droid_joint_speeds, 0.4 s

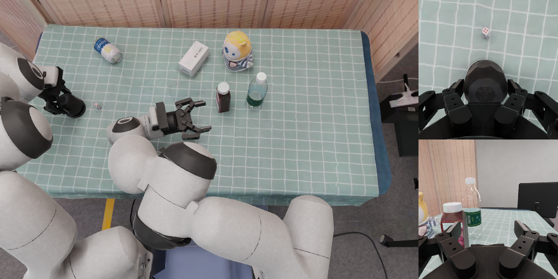R joints 71 54 -24 -98 -40 79 101, 443 -52 135, 15 -99 1, -99 -15 0, 85. L joints 22 31 2 -110 -15 136 81, 562 469 70, -1 -19 -98, -100 2 0, 69. Camera 39 -48 1071, 32 -1 -95, -6 -100 -1

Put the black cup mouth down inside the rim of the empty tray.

[0.00, 0.00, 0.00, 0.00, 0.00, 0.00, 0.00, 0.00, -0.01, 0.02, 0.01, -0.01, 0.04, 0.06, -0.02, 0.66]
